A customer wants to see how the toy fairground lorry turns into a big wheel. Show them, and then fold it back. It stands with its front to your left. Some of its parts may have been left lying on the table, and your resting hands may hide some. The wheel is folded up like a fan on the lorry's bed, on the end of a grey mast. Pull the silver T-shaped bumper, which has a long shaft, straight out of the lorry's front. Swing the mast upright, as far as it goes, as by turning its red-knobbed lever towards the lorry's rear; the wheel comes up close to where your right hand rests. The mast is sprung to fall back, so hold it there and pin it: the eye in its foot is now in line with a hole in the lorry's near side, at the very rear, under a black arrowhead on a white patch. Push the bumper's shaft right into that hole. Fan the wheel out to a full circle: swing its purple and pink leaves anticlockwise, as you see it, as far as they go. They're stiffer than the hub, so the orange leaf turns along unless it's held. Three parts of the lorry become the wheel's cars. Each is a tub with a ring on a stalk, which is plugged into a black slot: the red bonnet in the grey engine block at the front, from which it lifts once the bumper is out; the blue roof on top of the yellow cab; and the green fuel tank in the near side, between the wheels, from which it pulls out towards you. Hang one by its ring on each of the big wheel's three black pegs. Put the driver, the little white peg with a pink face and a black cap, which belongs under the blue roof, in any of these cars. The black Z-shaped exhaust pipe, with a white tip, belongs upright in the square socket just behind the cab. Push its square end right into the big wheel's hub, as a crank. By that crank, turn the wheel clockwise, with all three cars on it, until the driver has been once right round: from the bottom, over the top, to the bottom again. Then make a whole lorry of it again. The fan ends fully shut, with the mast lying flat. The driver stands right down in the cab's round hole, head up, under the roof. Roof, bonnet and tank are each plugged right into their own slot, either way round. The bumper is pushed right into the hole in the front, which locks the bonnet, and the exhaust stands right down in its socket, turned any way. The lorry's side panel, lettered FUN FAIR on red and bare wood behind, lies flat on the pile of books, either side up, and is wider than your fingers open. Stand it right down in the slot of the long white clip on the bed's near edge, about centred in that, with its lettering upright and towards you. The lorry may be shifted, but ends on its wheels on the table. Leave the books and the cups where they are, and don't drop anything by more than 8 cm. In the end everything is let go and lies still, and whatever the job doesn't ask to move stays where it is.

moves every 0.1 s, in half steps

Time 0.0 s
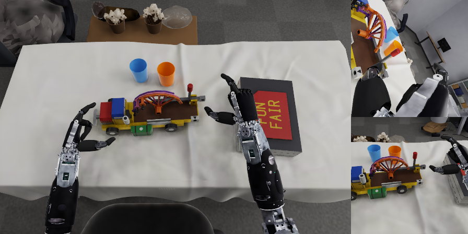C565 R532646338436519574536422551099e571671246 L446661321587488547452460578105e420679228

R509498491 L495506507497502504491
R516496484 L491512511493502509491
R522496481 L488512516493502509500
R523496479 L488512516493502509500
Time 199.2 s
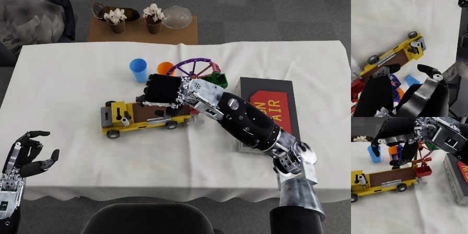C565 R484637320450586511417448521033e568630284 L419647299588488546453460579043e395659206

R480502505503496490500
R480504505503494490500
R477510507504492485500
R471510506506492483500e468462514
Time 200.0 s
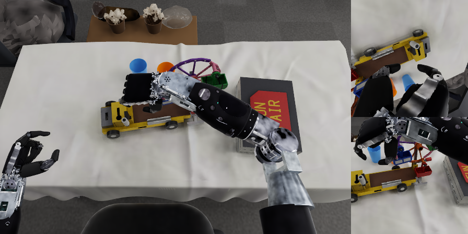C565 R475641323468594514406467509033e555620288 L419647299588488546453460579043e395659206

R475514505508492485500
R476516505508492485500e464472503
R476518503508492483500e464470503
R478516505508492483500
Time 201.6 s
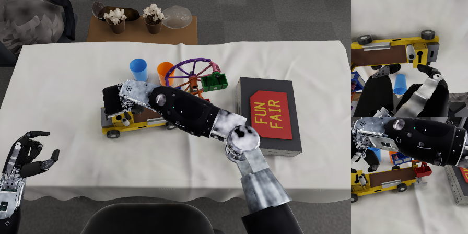C565 R465653325493597524401495489033e536614288 L419647299588488546453460579043e395659206

R497512496
R498512498500496498500
R500512498
R500512498499496496500
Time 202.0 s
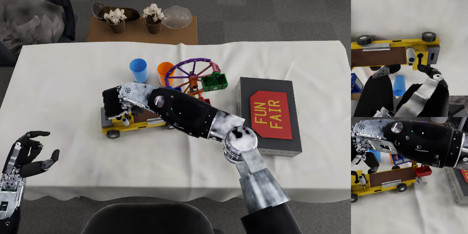C565 R465655325494597524401497487033e535615287 L419647299588488546453460579043e395659206

R500512498e492494499
R498510498502498498500e494492499
R498508500503498496500
R498508498501496496500
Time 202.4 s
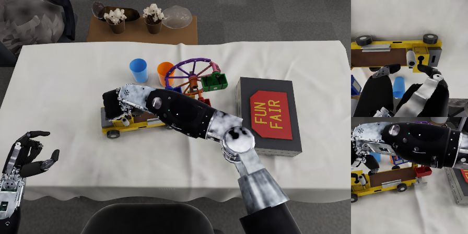C565 R464658325495597525401499485033e534614287 L419647299588488546453460579043e395659206

R497510496
R498508498502496498500
R500506500
hold
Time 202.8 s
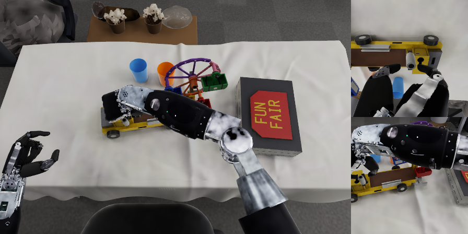C565 R464659324496597525402501483033e533615287 L419647299588488546453460579044e395659206

hold
hold
R496514501503500496500
R492528499507498493500
R492532501503498496500
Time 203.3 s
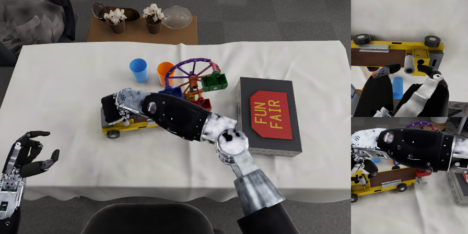C565 R463662325499596528402504482033e531616286 L419647299588488546453460579044e395659206

R499532506
R501520504500500500469
R500508500500500500469
hold
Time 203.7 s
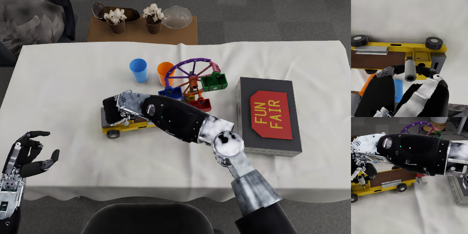C565 R463665325499596528402504482009e530617286 L419647299588488546453460579044e395659206

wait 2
R498486498
R498470500
R498458500
R498458500
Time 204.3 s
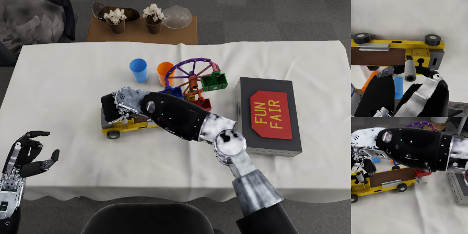C565 R463660325499596528402505482009e530615286 L419647299588488546453460579044e395659206

R500474500
R500490502
hold
hold
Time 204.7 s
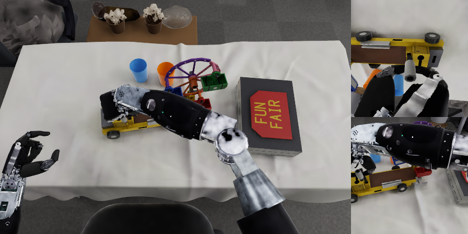C565 R463658325499596528402504482009e531614286 L419647299588488546453460579044e395659206

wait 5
R512496498502496502496 L509498507
R522494497504492503496 L520496513498500500500
R530494498506492503496 L526494515496502501500
R532496498506492503496 L524494515
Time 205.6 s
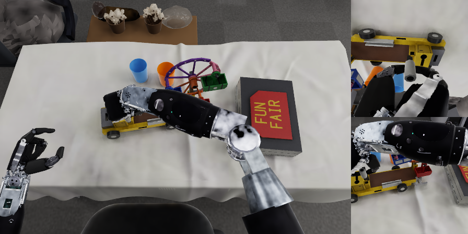C565 R467656325495595532403503476009e537612288 L422647302588489547453462579044e395660208

R532496498506492503496 L524494515498502500500
R530498498506494503496 L526492515496502501496
R528498496506496503496 L526492515
R530498496506494503496 L524492517498502500500
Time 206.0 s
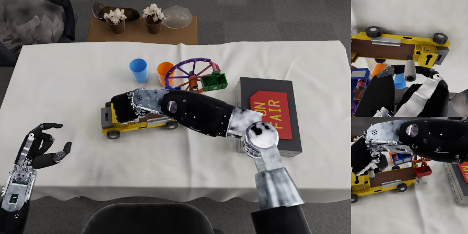C565 R473655324490593536404501472009e545611289 L427646305588491546454464581044e395661212

R530498496506494503496 L524492517496504501500
R530498496508496503496 L524492515
R529498494508494503496 L524492515498502502500
R529498494506494503496 L524492517496502503500
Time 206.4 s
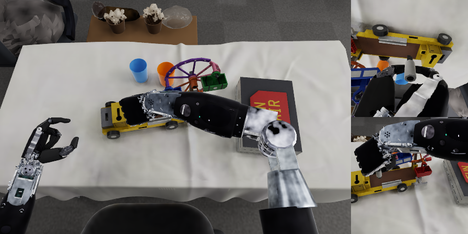C565 R478653323486590541405500468009e553610289 L432645308589493545455466583044e395661216

R520500497 L515494510
R518500498504498503496 L515494510498502500500
R522500495507496505496 L522494513
R527500494507496505496 L524490517498504500500
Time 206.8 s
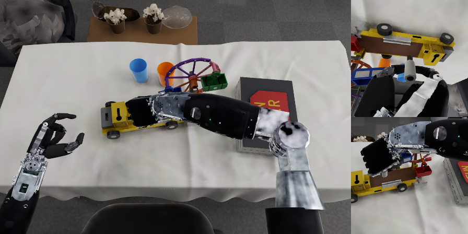C565 R482652323482588545406498465009e559609288 L436643310590494544457467584044e395662219

R529500494507498505496 L524490517496504503500
R529500494506498503496 L524492517496502503500
R527500494508496503496 L524492515496502501500
R525500493509496505496 L522492517496502501500
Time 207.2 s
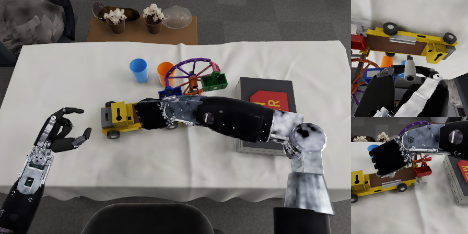C565 R487651321478584549407497462009e566609286 L441642314590497543458469586044e395662224

R520502495 L516494512
R518502496504500503496 L515494510498502500500
R521500493507498505496 L520494513496504503500
R525500493507498505496 L522490517
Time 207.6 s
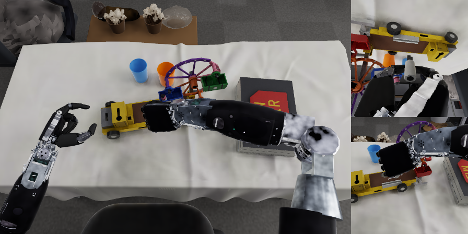C565 R491651320474581553408496461009e571608285 L444641316591499541460471587044e396662229

R525500495507500505496 L524490517496502503500
R523502493507498505496 L524492517494502501500
R523502493509498505496 L522492517496504501500
R525500493509500505496 L522492517496504501500
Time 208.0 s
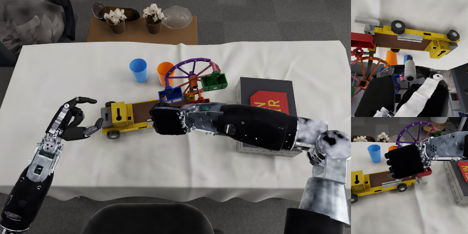C565 R496650319470576558409495460009e577608282 L449639320592501540462474589044e397662234

R517502494 L515494510
R515504494503500504496 L515492510498502502494
R517502494507500505496 L520494515496502503494
R521502493507500505496 L524490517496502503500
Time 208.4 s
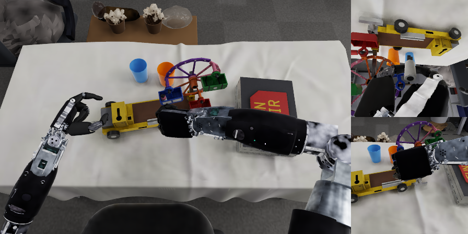C565 R499649318467572561409493459009e581608280 L453638322592503538463475590040e398662239

R521502493507500505496 L524492517496504503500
R521502493507500505496 L524490517496504501500
R521502493507500505496 L524492517496502501500
R521502493509500505496 L524490515496502503500
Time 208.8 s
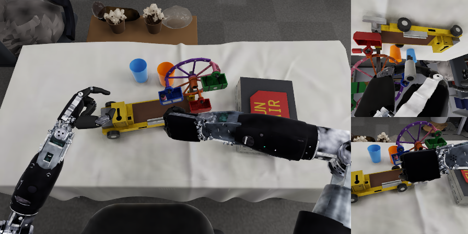C565 R503649318464566566409492459009e586608277 L458637326593506537465478591040e400662244

R515504494 L515494510
R513504494503502504496 L515494510498502500500
R515504494507502505496 L520494515496504503500
R517504494507502505496 L524490517496504503500
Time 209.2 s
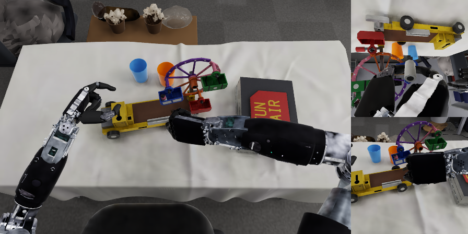C565 R505648317463562569409491459009e589608275 L461635328593508535467480592040e402661248

R517504492507502505496 L524490517496504503500
R517502492507500505496 L524492515496504503500
R517504492507500505496 L524492515496502503500
R517504494507502505496 L524492517494502503500
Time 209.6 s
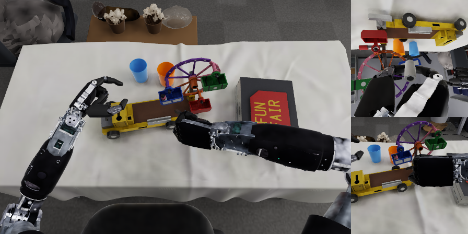C565 R509648316460556573409489459009e592608272 L466634331594511533469483594040e405660254

R513504494 L516494512
R512504496504502503496 L515494510498504500496
R511504494507502505496 L522494513496504501500
R515506492507502505496 L526492515494504503500
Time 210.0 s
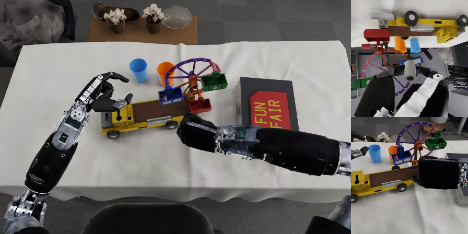C565 R511648315460551576409488460009e595608270 L470633334594513531471485595035e407658258

R515504494507502505496 L526492515496504503500
R515504494507502505496 L524492517496502503500
R513504494507502505496 L524492517494502503500
R513504494507502505496 L524492515496504503500
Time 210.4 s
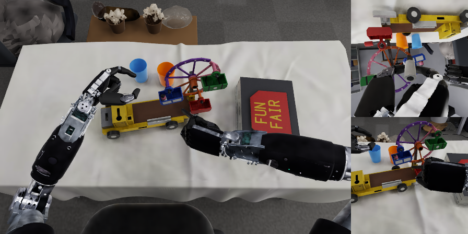C565 R514648314459544580409487460009e597608267 L475632337595516529473488596035e410656263

R509504495 L517494510
R509504495503502504496 L517496510496502503500
R509504495507504505496 L522496513494502503500
R511506494507504505496 L526492515496504503500
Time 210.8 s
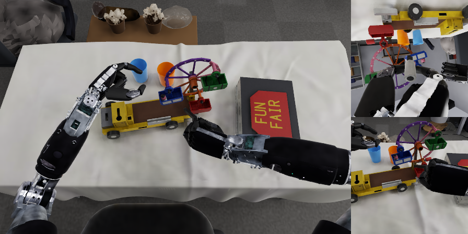C565 R515647314459539582409486461009e599609266 L479631340595518526475490596035e413655266

R511506494507502505496 L526494515496504503500
R512504496507502505496 L524494515494504503500
R511504494507504505496 L526494515494504503500
R511504494507504505496 L526494515496502503500
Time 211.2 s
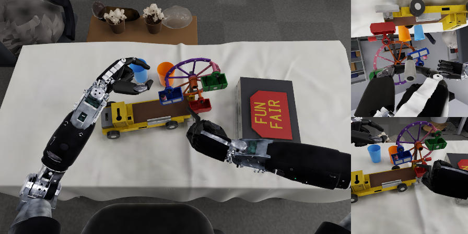C565 R517647314459532586409484462009e600609264 L484630343595521523477493597035e417652271

R507506495 L517496508
R508506497503502504496 L517498508496502503500
R508504497507504505496 L522500511494502503500
R510506497509504505496 L528498512496504503500
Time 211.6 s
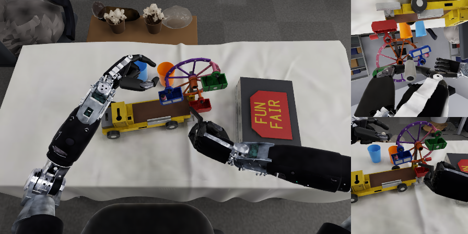C565 R519647313460526588409483463009e601610263 L488630345595523522479496598035e420650273

R510506497507504505496 L528498512496504503500
R510506497507504505496 L528498512494504503500
R510504497507504505496 L528498512495502505500
R508506497504504503496 L521498509e508480515
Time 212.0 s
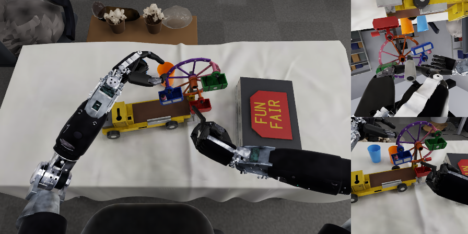C565 R520647313462519590408481465009e602611262 L493630347595526519481499598035e424647277

R508506499511506507496e505518495 L521500507498502502500e508482511
R510506501515508510496e503524496 L521504507
R508506501516510512496 L529504506498502500500
R504504501509506507496 L519502504
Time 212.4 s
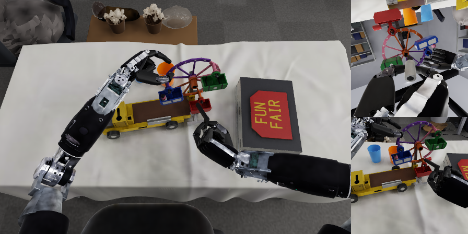C565 R522647314466506594407479468009e603614261 L498630349595527517482501598035e427645279

R501508504509506507496 L517502504
R501508510515510510496 L519506506
R499512508515510510496 L523506503
R495510511513510508496 L512502502500500500474
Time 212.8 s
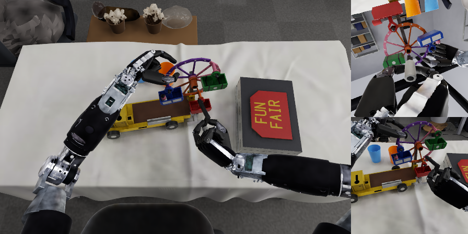C565 R523648316473493596407477472009e601618263 L501631349595527517482501598025e430645279

R492510513511510507496 L504500501500500500474
R492508513511508507496 L500500502500500500495
R491506511509506507496 L500500502500500502506
R493506511507506505496e492532501 Le492488503
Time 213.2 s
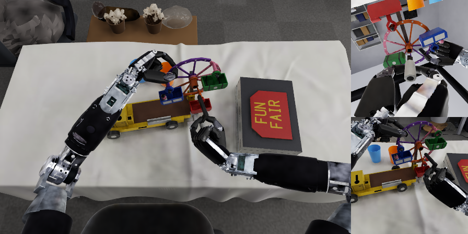C565 R521648319479484596406475476009e598623266 L502632349595527517482501598005e430645280

R493506509504504503496e494532499 Le490490503
R495508507503504504496
R495504507503504504496
R493502507503502504496
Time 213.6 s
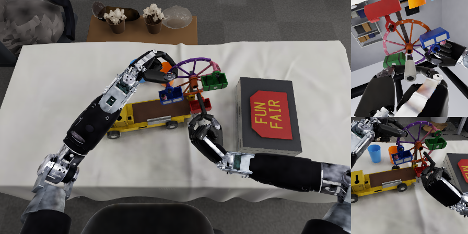C565 R520649321482481597406474478009e597627266 L502632349595527517482501598005e430644280

R493502507503502504496
R495502507504502501496
R495502507504502501496
R495504507503504504496e494524497
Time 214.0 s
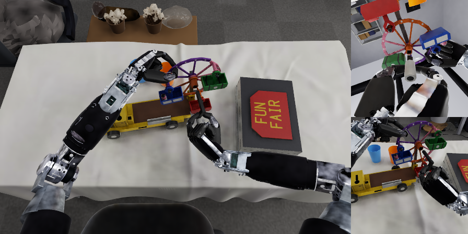C565 R519649323484477596406474478009e595629267 L502632349595527517482501598005e429644280

R493502507e494528497
R495506505500502502496
R495504507504502501496
R495504507504504503496
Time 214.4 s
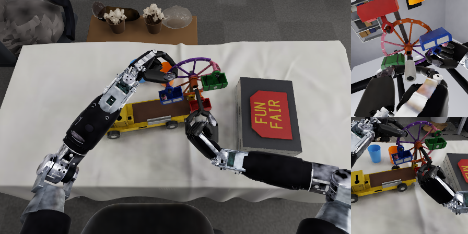C565 R518649324487475596406473480009e594632267 L502632349595527517482501598005e429644280

R495502505 Le492492501
R496502501 Le492492501
hold
hold
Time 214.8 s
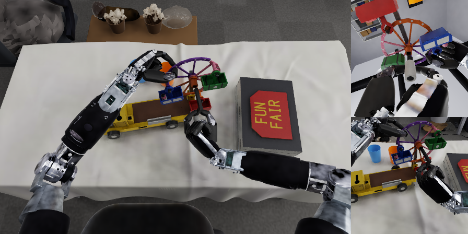C565 R518649325488474596406473480009e593633267 L502632349595528517482500598005e429643280

hold
hold
R499502506498498500496
R497502510498496498496
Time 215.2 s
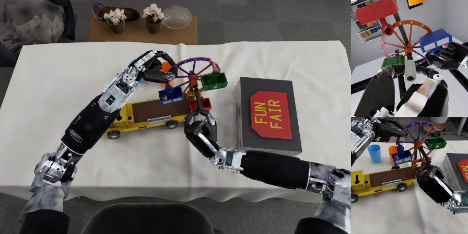C565 R518650326487475596406472480009e593633268 L502632349595527517482501598005e429643280

R498500514
R498498512
R497498510
R497498510e497514496
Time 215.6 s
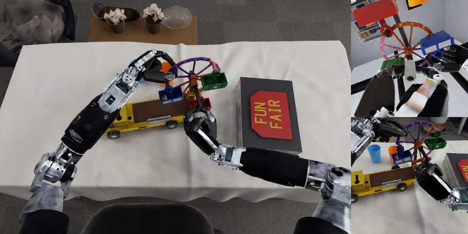C565 R518650328486476596406473479009e592633268 L502632349595527517482501598005e429643280

R497498510e497516496
R497500508
R497500506
hold
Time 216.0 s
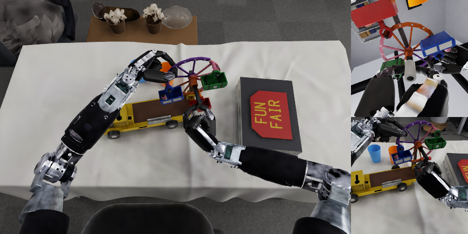C565 R517650329486476596406473479009e592635268 L502632350595527517482501598005e429643280

hold
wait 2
R499500506
R497500510
R497498510
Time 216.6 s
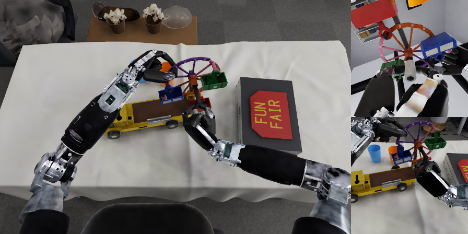C565 R517650331486476596406473479009e591635269 L502632350595527517482501598005e429643280

R497500510
R497500510
R497500508
R499500506
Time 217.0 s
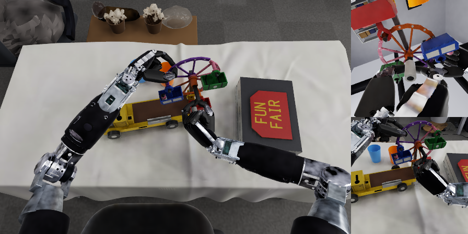C565 R516650333486475596406473479009e590635269 L502632350595527517482501598005e429643280

R499500504e499510496
Re499510496
hold
hold
